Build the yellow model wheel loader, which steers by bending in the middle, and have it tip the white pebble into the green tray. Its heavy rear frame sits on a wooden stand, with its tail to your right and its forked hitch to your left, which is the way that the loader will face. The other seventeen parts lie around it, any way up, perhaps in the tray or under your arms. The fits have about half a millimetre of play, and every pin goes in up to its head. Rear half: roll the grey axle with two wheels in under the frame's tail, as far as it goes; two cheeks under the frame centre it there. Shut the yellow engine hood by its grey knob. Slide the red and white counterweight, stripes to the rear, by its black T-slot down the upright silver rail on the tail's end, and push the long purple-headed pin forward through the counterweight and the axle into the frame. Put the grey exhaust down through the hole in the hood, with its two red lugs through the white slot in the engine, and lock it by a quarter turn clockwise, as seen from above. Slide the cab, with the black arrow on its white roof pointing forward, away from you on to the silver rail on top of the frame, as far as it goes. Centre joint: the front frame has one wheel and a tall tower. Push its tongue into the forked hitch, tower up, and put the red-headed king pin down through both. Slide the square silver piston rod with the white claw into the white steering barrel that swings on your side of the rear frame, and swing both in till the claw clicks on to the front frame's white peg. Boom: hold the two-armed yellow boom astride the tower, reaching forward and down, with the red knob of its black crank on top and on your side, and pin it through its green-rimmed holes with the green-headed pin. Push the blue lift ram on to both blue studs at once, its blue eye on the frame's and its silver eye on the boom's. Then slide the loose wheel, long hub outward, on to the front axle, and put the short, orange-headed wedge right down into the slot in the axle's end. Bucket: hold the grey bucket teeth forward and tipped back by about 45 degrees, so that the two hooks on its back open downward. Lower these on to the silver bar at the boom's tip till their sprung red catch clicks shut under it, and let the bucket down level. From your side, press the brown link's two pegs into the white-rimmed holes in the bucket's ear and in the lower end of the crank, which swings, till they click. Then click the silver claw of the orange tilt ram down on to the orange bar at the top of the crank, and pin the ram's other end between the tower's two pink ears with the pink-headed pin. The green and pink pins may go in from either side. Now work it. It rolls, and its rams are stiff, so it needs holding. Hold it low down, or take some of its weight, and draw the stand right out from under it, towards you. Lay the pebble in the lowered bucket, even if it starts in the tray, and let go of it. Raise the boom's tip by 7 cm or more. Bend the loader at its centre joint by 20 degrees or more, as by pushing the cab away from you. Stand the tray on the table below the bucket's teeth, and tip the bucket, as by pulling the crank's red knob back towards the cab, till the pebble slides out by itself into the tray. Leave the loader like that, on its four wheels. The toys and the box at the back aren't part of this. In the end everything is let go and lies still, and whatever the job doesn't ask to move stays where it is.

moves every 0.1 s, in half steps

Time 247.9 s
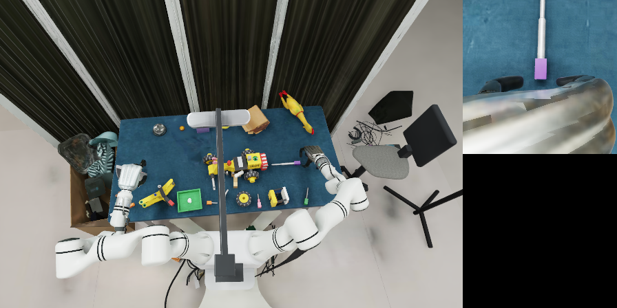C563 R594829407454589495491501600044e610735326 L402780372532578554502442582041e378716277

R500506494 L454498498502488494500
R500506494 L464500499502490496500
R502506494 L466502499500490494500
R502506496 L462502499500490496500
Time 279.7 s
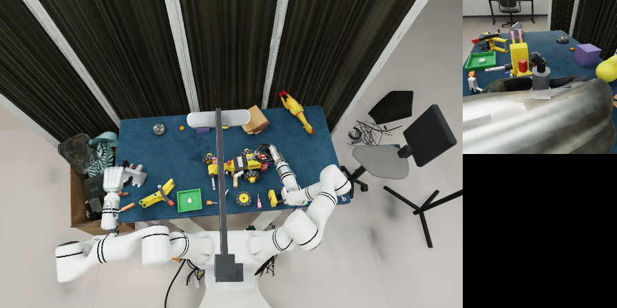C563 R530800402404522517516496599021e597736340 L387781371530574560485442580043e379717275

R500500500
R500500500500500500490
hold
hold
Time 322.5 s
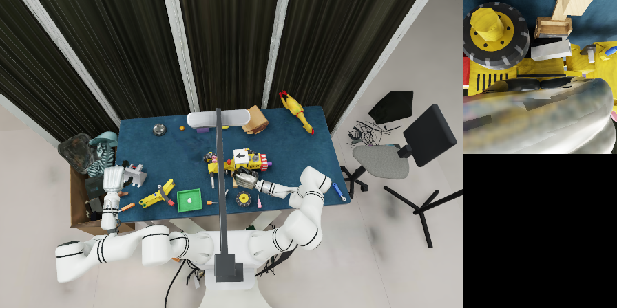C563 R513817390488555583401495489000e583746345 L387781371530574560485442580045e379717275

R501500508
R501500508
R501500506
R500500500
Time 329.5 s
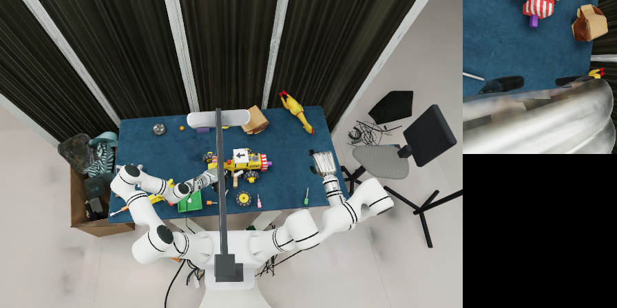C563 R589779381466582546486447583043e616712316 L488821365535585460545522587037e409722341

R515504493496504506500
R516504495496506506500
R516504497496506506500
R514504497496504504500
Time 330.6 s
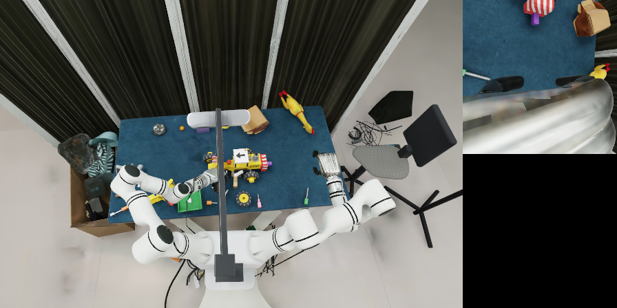C563 R593780380464582545492449586043e616710315 L488821365535585460545522587037e409722341

L504510494
L505512492
L504512494
L504512494
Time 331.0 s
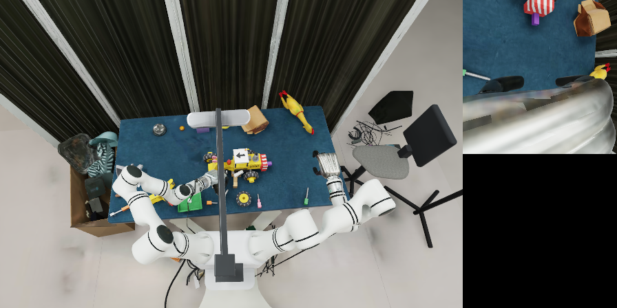C563 R593780380464582545492449586043e616710315 L489824363535585460544522587037e410725341

L502508496
L502508496
L504510496
L505512492
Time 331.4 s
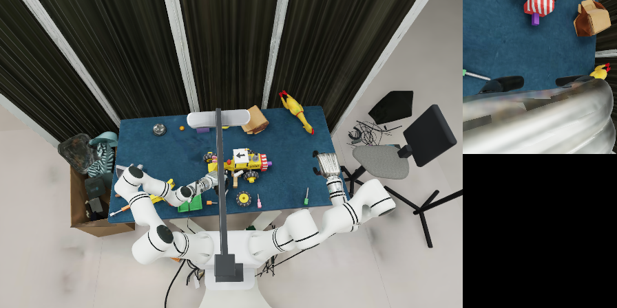C563 R593780380464582545492449586043e616711315 L490826362535585460544522587037e411727341

L505512492
L504510496
L504510496
L504510494
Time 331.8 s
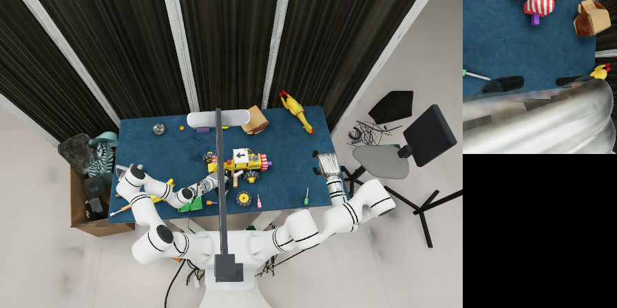C563 R593780380464582545492449586043e616711315 L491828361535585460544522587037e412729341

L502510494
L502506498
hold
hold
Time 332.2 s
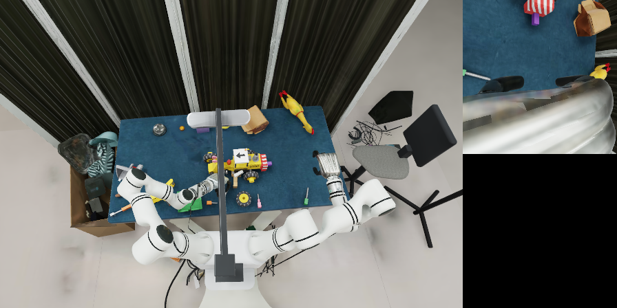C563 R593780380464582545492449586043e616711315 L491829361535585460544522587037e412731341

hold
L500498500500502500466
L500500500500502500466
L500500500500500500490
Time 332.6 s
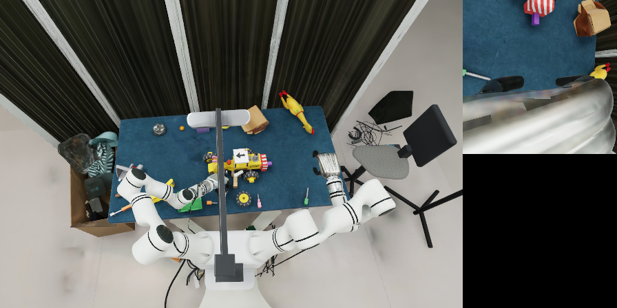C563 R593780380464582545492449586043e616711315 L491829361535585460545522587015e412730341

L500498500500500500490
L500498500500500500490
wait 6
L498474502508506505490
L498448502515514509490
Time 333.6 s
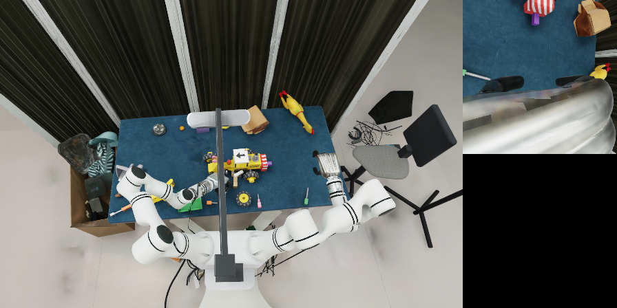C563 R593780380464582545492449586043e616711315 L491825361532587462547520586015e413728342

L500450506521518512490
L495466508525520512490
L496480506525520512490
L496486506525520514490
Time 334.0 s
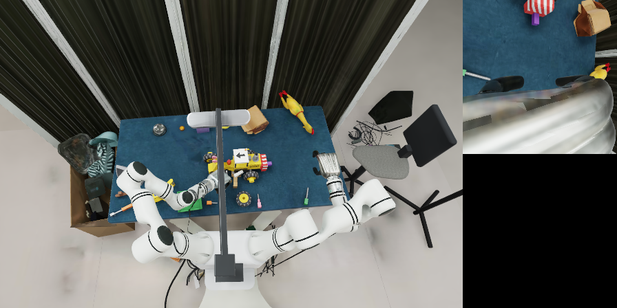C563 R593780380464582545492449586043e616711315 L490819362518595475558511581015e415722344

L498490506525520514490
L500494502525520512490
L500496502525522512490
L500498502523522514490
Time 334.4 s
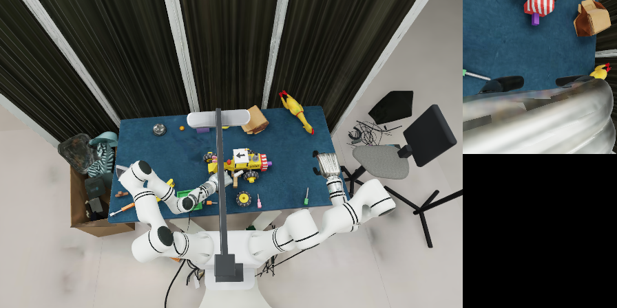C563 R593780380464582545492449586043e616711315 L489817364505599491569503572015e418723345

L500500504525520514490
L500502502525520512490
L500504500523522512490
L498504502523522512490
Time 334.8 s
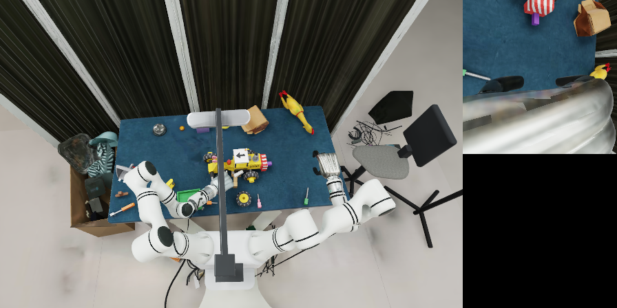C563 R593780380464582545492449586043e616711315 L488818364495599510580498560015e422726346

L498506506525520512490
L498510504525520512490
L498512502525520514490
L498514504525520514490
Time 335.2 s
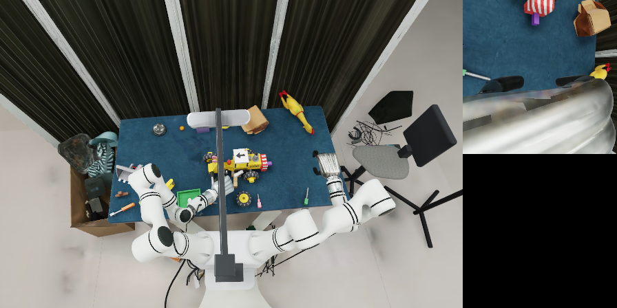C563 R593780380464582545492449586043e616711315 L488819366488595530588497547015e424731346

L498516504525520512490
L498518504525522512490
L498526502523522512490
L498530504525520514490
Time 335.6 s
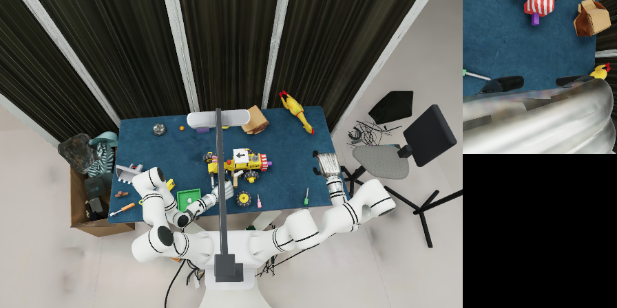C563 R593780380464582545492449586043e616711315 L487823367485586549595499532015e426736345

L498522500515512507490
L500518498506506502490
L500518502506504502490
L500520500506504502490
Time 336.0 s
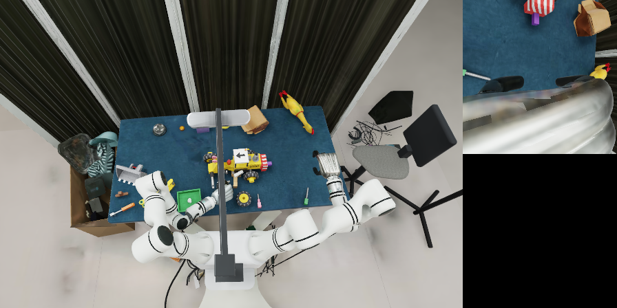C563 R593780380464582545492449586043e616711315 L486827368485582555596500527015e428741343

L500518498504504502490
L500516498504504502490
L502516498504506502490
L502516498504506502490
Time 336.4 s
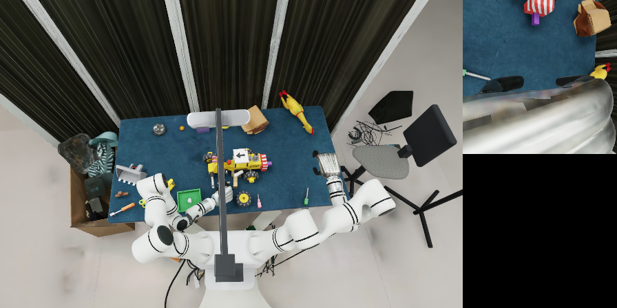C563 R593780380464582545492449586043e616711315 L486830368485580558597501524015e428744342

L500514498
L500508496
L502504496
hold
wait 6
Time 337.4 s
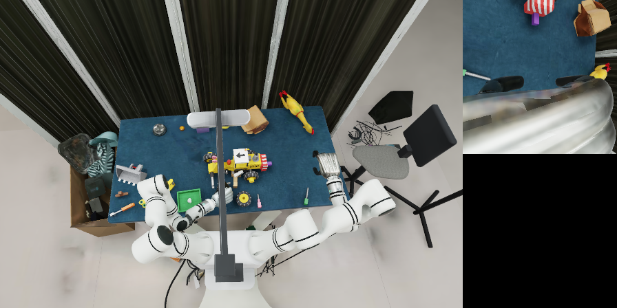C563 R593780380464582545492449586043e616711315 L486832368485580559597501523015e429745342

L500506500
L500512500
L500512500
L500510500
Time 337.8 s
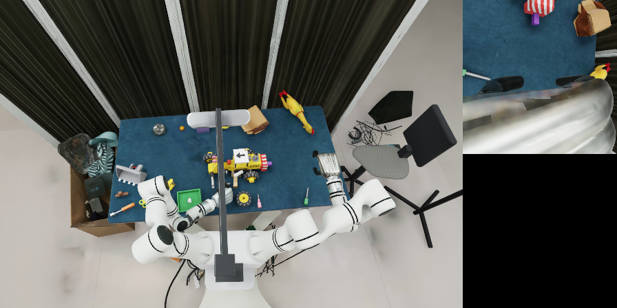C563 R593780380464582545492449586043e616711315 L487834368485580559597501523015e429746341

L500510500
L498510498
L498508498
L500508500
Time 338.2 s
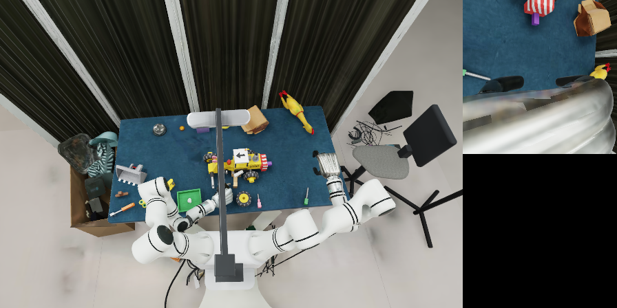C563 R593780380464582545492449586043e616711315 L487835368486580559597501523015e429748341

L500508500
L498508498
L500500500500500500490
hold
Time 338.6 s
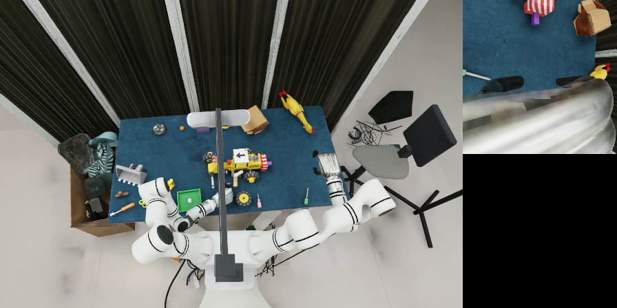C563 R593780380464582545492449586043e616711315 L487835368486579559597500523015e429748340

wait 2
L500502500500500500515
L500502500500500500515
L500500500500500500510
hold
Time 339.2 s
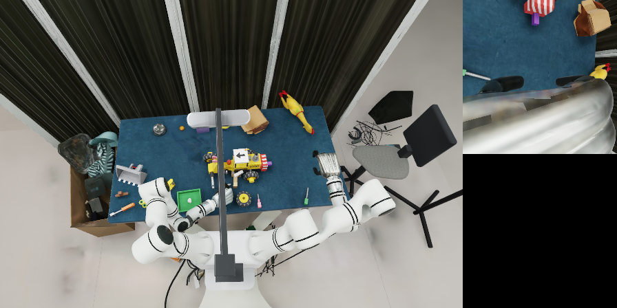C563 R593780380464582545492449586043e616711315 L487836368486579559597500523017e429748340

hold
hold
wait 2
L501482490
L504466480
